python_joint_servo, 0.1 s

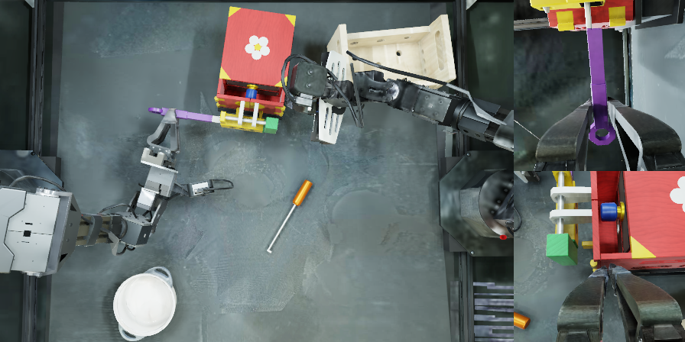R joints -33 1 37 65 20 -80, 181 -70 125, 9 70 -71, 99 -14 -1, 0. L joints -9 33 47 98 89 -80, 159 145 92, 95 -31 1, 1 1 -100, 13. Camera 3 4 952, 7 -2 -100, 0 -100 2
right.servo_j([-0.581, 0.012, 0.653, 1.129, 0.343, -1.405])
right.gripper.move(0.000)
left.servo_j([-0.154, 0.577, 0.820, 1.718, 1.548, -1.393])
left.gripper.move(0.013)

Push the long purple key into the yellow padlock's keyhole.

left.servo_j([-0.149, 0.581, 0.795, 1.724, 1.539, -1.375])
left.gripper.move(0.000)
